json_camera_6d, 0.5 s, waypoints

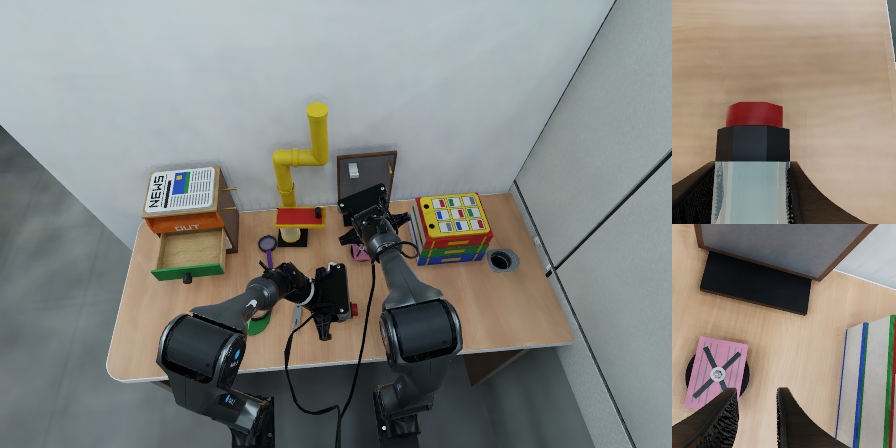R 94 15 933, 12 7 99, 93 -35 -9, 23. L 9 205 905, 52 43 74, 8 84 -54, 36. Camera 916, -2 -55 -83
{"right": {"position": [0.094, 0.015, 0.933], "rotation": [-0.340, -0.935, 0.103, 0.933, -0.349, -0.089], "gripper": 0.023}, "left": {"position": [0.009, 0.205, 0.905], "rotation": [0.854, -0.334, -0.399, 0.075, 0.837, -0.541], "gripper": 0.036}}

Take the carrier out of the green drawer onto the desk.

{"right": {"position": [0.094, 0.015, 0.933], "rotation": [-0.340, -0.935, 0.104, 0.933, -0.349, -0.089], "gripper": 0.023}, "left": {"position": [0.013, 0.221, 0.927], "rotation": [0.851, -0.335, -0.405, 0.065, 0.833, -0.550], "gripper": 0.032}}
